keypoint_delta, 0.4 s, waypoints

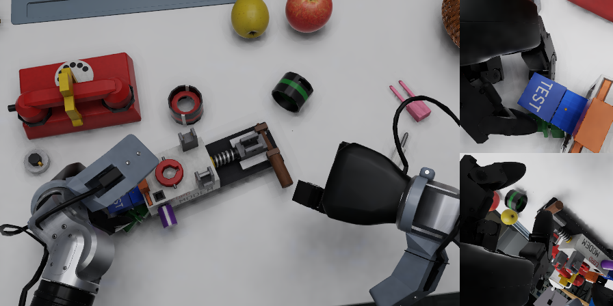R 137 686 188, 0 94 34, -100 -4 9, 46, tips 3 55 130, 1 109 124, -41 42 60. L -148 758 180, 54 80 -26, 33 -49 -81, 16, tips 7 -71 118, 3 -102 124, -40 -49 61. Camera 776, 0 94 34, 100 0 0

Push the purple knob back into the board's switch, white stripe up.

R450487538543509462471500513t497483500i497515500 L499500500506490486494508515t499505501i499496501m500500500
